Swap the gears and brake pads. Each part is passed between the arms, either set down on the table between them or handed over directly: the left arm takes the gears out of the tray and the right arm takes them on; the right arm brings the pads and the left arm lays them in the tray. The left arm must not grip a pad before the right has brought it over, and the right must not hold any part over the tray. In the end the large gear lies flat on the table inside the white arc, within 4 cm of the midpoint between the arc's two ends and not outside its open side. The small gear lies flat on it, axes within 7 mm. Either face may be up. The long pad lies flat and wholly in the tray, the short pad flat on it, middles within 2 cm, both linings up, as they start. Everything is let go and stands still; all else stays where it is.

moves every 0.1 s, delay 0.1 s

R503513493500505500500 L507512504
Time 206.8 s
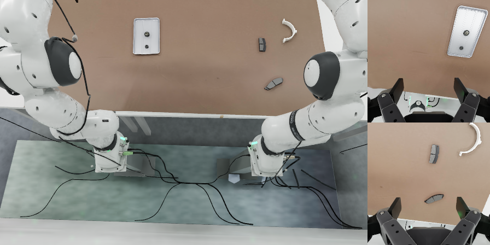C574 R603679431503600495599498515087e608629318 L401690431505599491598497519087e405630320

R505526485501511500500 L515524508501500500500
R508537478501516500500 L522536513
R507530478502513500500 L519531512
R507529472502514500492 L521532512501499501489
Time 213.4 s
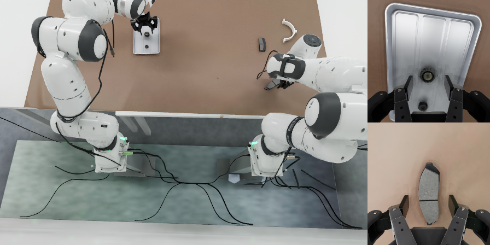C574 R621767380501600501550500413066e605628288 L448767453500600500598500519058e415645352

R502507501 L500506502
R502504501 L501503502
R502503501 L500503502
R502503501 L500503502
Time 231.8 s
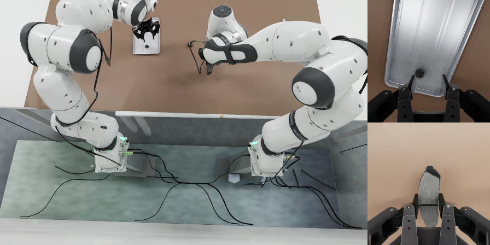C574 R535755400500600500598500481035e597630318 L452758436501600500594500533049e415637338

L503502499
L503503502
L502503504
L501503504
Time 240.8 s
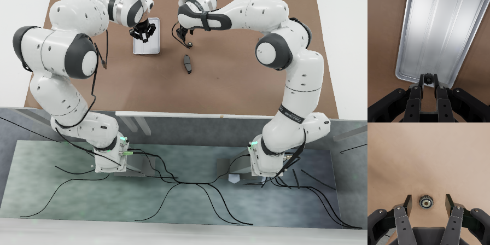C574 R506760442501600499571500570056e584659361 L449755433500600500595500532020e414634333

R509526488
R503520495
R500515500
R499508503503502501500
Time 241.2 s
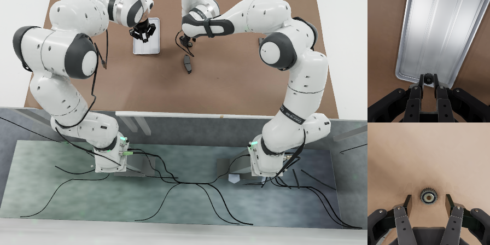C574 R509767437501600498570501571056e587657359 L449755433500600500595500532020e414634333

R498505505503502501500
R498503506503502501500
R498503507503502501500
R498503507503502501500
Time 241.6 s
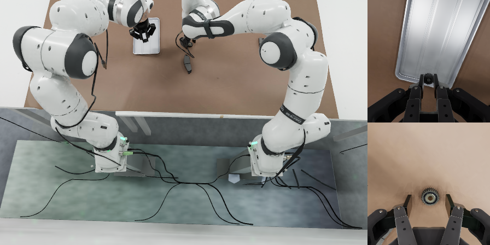C574 R509767436500600498570501571056e587657359 L449755433500600500595500532020e414634333

R499503507503502501500
R500503505502502500460
R500502504502502499460
R500501502501501499460
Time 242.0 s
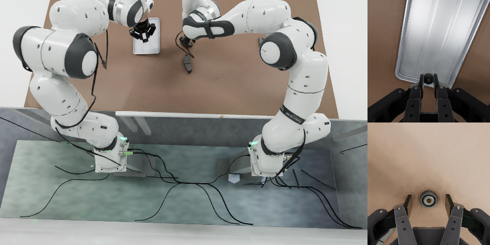C574 R509768438499600499572501570039e587657359 L449755433500600500595500532020e414634333

R499501502501500499460
R499501501501499499471
R499501501501499499471
R499501501501499499471
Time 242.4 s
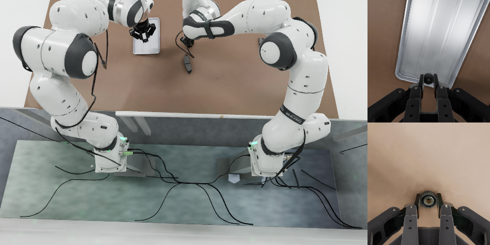C574 R509768438499600500572501570029e587657359 L449755433500600500595500532020e414634333

hold
hold
hold
hold
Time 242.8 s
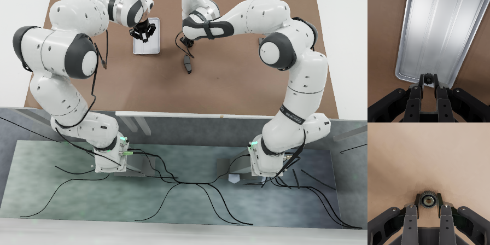C574 R509768438500600500571500570029e586656359 L449755433500600500595500532020e414634333

R499491501 L513501502
R499482501 L525501503500502500490
R511474503500499500490 L539502505500503500490
R523467505500497500490 L549502508
R535463504499495500490 L555504511500502500490
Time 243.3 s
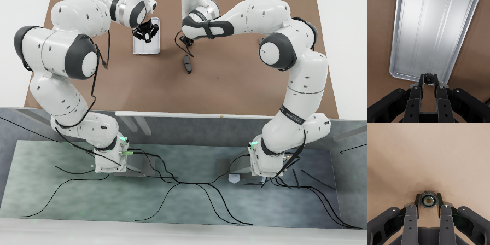C574 R509765440500600502571498570029e587655358 L456754432501600501596499528020e415635334

R535469501498495500490 L545506512
R542478497496495500490 L544507513499500501490
R545486493495494501490 L544507514498500502490
R549490492495493501490 L548506514498501503490
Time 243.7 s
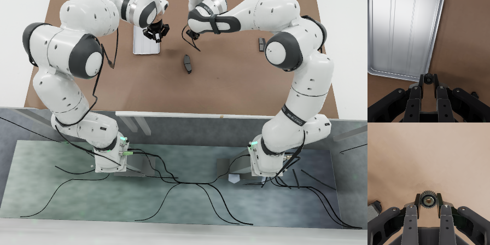C574 R520758444502600505568495573029e591651356 L469754433503600501597497525020e418637337

R541491491495494502490 L541506513498500503490
R540491492496494503490 L541506513499500504490
R539491493496494504490 L541507514500501504490
R543492494496493504490 L545506515500501505490
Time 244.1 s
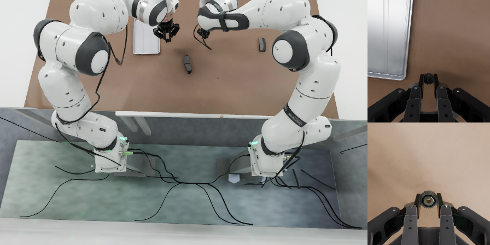C574 R533758446503600503565496576029e596648354 L482755434504600500597496522020e422640342

R536492493497495504490 L537506514500500505490
R537492494497495504490 L539508514500500505490
R538492494497494504490 L540510515500501505490
R542492495497493504490 L544512515500501505490
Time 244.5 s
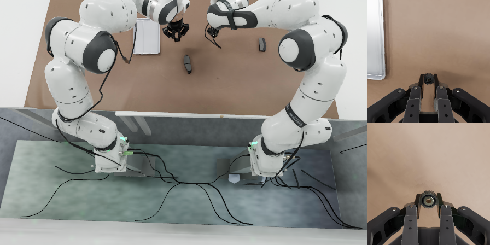C574 R545758447503600502561496579029e600646352 L494755435505600499598495519020e426644346

R536492494497494504490 L537511514501500505490
R537492495498495504490 L531520514501500505490
R538492495498494504490 L525527513501500505490
R540492495498494503490 L521532512501500506490
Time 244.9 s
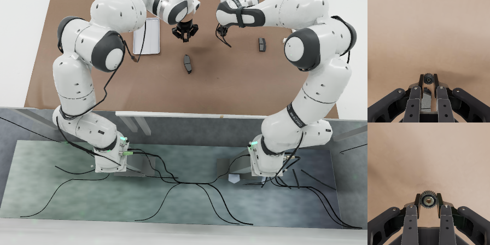C574 R557758449503600502557497582029e604644351 L504758436505600499599496516020e431648351

R543492496498494503490 L515530512501499505490
R544492497498494504490 L511527512502498505490
R544493498498494504490 L506519512503498504490
R545493498498494504490 L503512511503497504490
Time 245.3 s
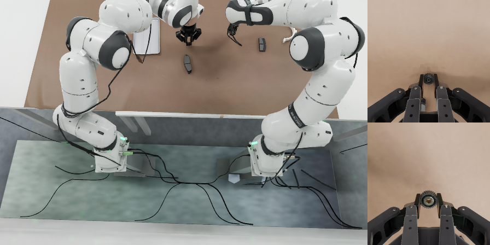C574 R571758451503600502552497585029e608643349 L507766436504600497599497515020e433652354

R545493498498494504490 L502507510503497504490
R545493498498494504490 L502504510503498505490
R545493499499493504490 L502504510503498505490
R534493497499494504490 L502505509503498505490
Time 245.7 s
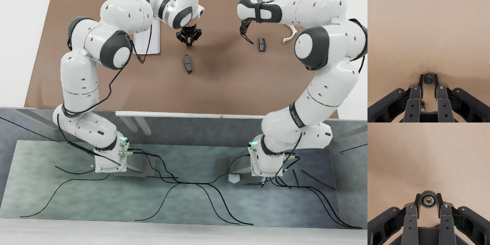C574 R586758454504600501548497588029e612642349 L507766437503600498599497515020e434653355

R533493497499495504490 L502505507502498504490
R535493497499494504490 L501505504501498503490
R539492498499494504490 L500503503
R533492497499495505490 L498501502
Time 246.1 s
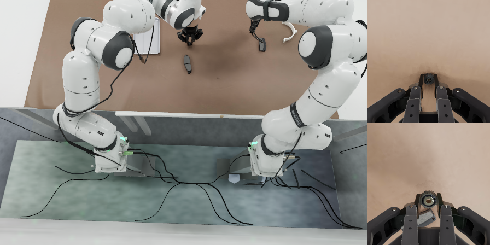C574 R598758455504600501543497590029e615642348 L508768439500600500599500517020e435655356

R534492499499495505490 L498499501
R535492500499494505490 L498498500
R539492502499494504490 L499498499
R531492502499495505490 L499499498
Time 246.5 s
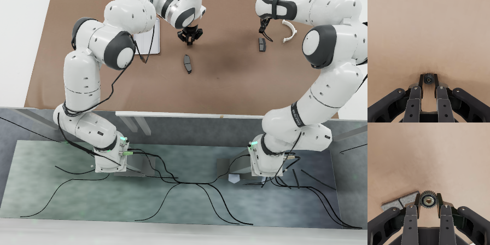C574 R611758456504600501539497592029e618642348 L508768439500600500599500517020e436656356

R532492504499495505490 L499499498
R533493505499494505490 L499499498
R538494507499494505490 L499499498
R531496506498495505490 L499499498
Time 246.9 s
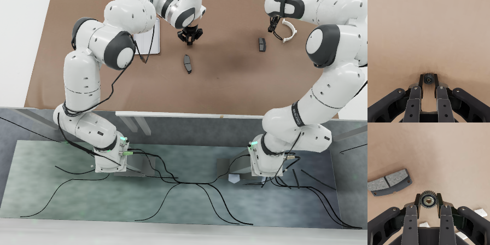C574 R623757457505600502535497594029e621643347 L508768439500600500599500517020e436656356

R532498507498495506490 L499499498
R533501508498494506490 L499499498
R537502509497493506490 L499499498
R530502508497494506490 L499499498
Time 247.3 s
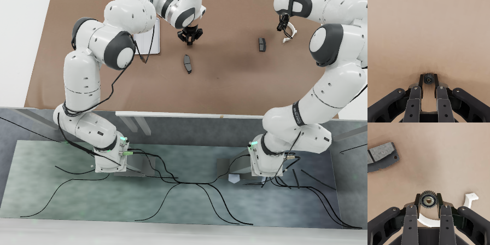C574 R633757459505600502531496595029e624643348 L508768439500600500599500517020e436656356

R527507508497495506490 L499499498
R522510507498495506490 L499499498
R519512506498495506490 L499499498
R517511506498495505490 L499499498
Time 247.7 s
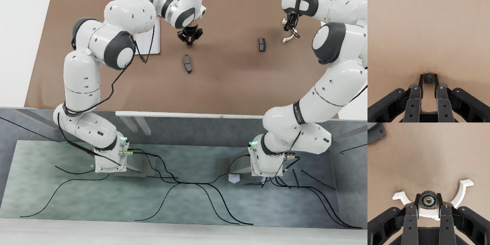C574 R644759460504600501526497596029e628646350 L508768439500600500599500517020e436655356

R512508506499496505490 L499499498
R506508505499497505490 L499498498
R502509504499498505490 L500498499
R500509503499498504490
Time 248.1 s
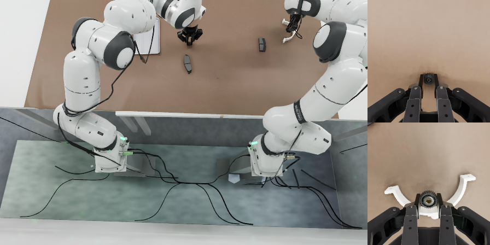C574 R647763461503600500525499597029e630649352 L508768439500600500599500517020e436655356

R500509504500498504490
R501509504500498504490
R501509504500498503490
R501509504500498503490
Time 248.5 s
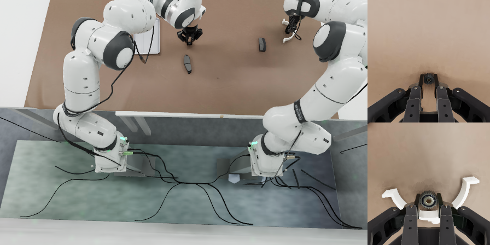C574 R647766461502600500525499597029e631650353 L508767439500600500599500517020e435655356

R501506504500498503490
R501503503500498503490
R502500503500498503490
R502499503500498502490
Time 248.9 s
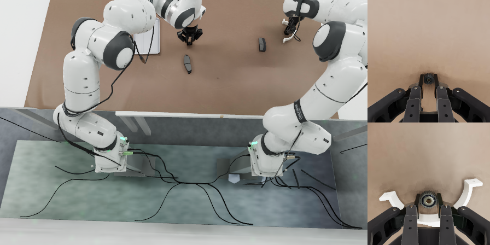C574 R647767461502600500525500597029e631650354 L508767439500600500599500517020e435655356

R502499504500498502490
R502499503500498502490
R501499503500498503490
hold
